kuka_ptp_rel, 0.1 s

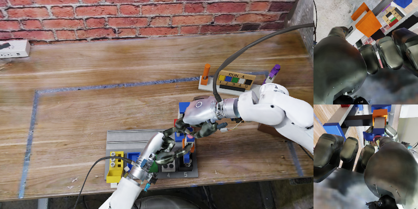R joints -30 -68 -19 -127 -1 17 57, 409 -101 268, -18 18 -97, -70 -72 0, 0, tips 6 -157 237, 5 -161 238, 12 -136 156, 36 -137 149, 50 -146 133. L joints 70 21 30 -107 7 -19 3, 407 -103 219, -1 -100 -1, 100 -1 -1, 21, tips -39 156 227, -39 189 225, -16 150 130, 6 152 125, 21 164 111. Camera 27 31 1134, 50 -4 -87, -8 -100 0

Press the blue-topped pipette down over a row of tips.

R: PTP_REL {A1 0.13, A2 0.07, A3 -0.06, A4 -0.01, A5 0.01, A6 -0.09, A7 0.09}
L: PTP_REL {A1 -0.02, A2 -0.02, A3 0.02, A4 0.09, A5 0.01, A6 -0.04, A7 0.01}
L: GRIP(6.9)
